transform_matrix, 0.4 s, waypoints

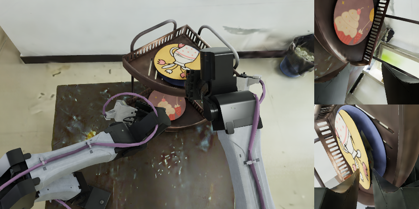R 380 1 352, 70 19 -68, -63 -27 -73, 19. L 318 56 163, 77 8 -63, 63 -11 77, 50. Camera 8 -2 895, 43 9 -90, 33 -94 6
right matrix: 0.326 -0.631 0.704 0.380 -0.943 -0.274 0.191 0.001 0.072 -0.726 -0.684 0.352; gripper: 0.019
left matrix: 0.002 0.634 0.774 0.318 0.991 -0.106 0.085 0.056 0.136 0.766 -0.628 0.163; gripper: 0.050

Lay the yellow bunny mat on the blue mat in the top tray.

right matrix: 0.352 -0.592 0.725 0.352 -0.923 -0.347 0.165 -0.016 0.154 -0.727 -0.669 0.399; gripper: 0.030
left matrix: 0.001 0.634 0.774 0.318 0.991 -0.106 0.086 0.056 0.137 0.766 -0.628 0.163
